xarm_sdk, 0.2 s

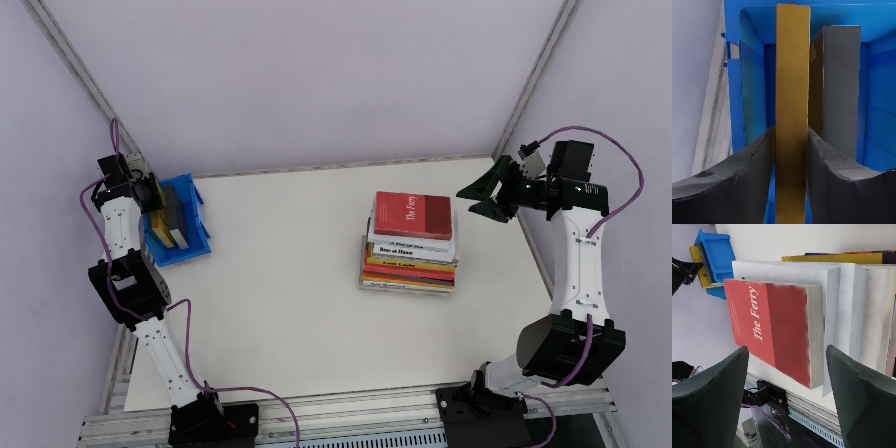R 363 -297 316, 65 54 -54, -14 -60 -78, 56. L 565 502 121, 66 16 -73, 23 -97 -1, 19. Camera -101 14 976, 54 -2 -84, -7 -100 -2
right.set_servo_cartesian([363.5, -296.6, 316.2, -124.3, -18.4, -38.2])
right.set_gripper_position(549)
left.set_servo_cartesian([564.9, 501.5, 120.5, -179.6, -43.0, 12.8])
left.set_gripper_position(184)

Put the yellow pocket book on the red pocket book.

right.set_gripper_position(551)
left.set_servo_cartesian([548.8, 497.8, 196.3, -179.4, -45.8, 12.7])
left.set_gripper_position(0)
